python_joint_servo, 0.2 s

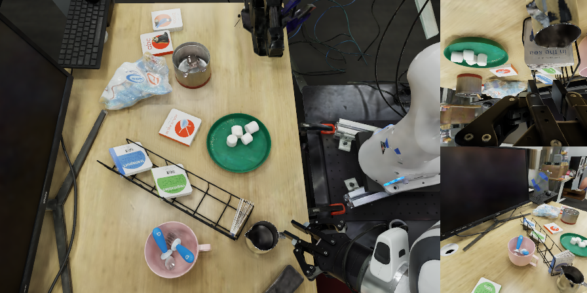R joints 32 -12 31 -159 -55 120 143, 299 200 176, 61 -49 -62, 64 77 3, 23. Camera 454 275 851, 0 -37 -93, -100 1 0
arm.servo_j([0.564, -0.209, 0.535, -2.766, -0.961, 2.101, 2.504])
arm.gripper.move(0.023)

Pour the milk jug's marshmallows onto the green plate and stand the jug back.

arm.servo_j([0.567, -0.210, 0.538, -2.763, -0.943, 2.085, 2.462])
arm.gripper.move(0.022)
